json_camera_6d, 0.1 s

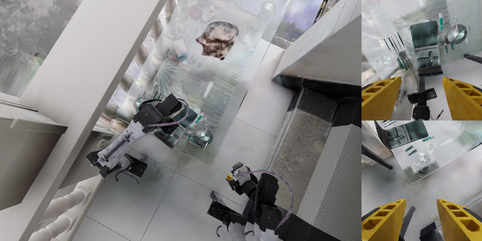R 247 239 825, -31 -34 89, 84 -54 8, 53. L -63 -5 818, 13 3 99, 68 73 -11, 69. Camera 1043, 0 -13 -99
{"right": {"position": [0.247, 0.239, 0.825], "rotation": [-0.448, -0.769, -0.456, 0.839, -0.538, 0.083], "gripper": 0.053}, "left": {"position": [-0.063, -0.005, 0.818], "rotation": [0.725, -0.685, -0.071, 0.677, 0.728, -0.109], "gripper": 0.069}}

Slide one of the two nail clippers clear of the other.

{"right": {"position": [0.247, 0.239, 0.825], "rotation": [-0.448, -0.769, -0.457, 0.839, -0.538, 0.082], "gripper": 0.052}, "left": {"position": [-0.066, -0.008, 0.807], "rotation": [0.710, -0.696, -0.104, 0.690, 0.718, -0.098], "gripper": 0.070}}
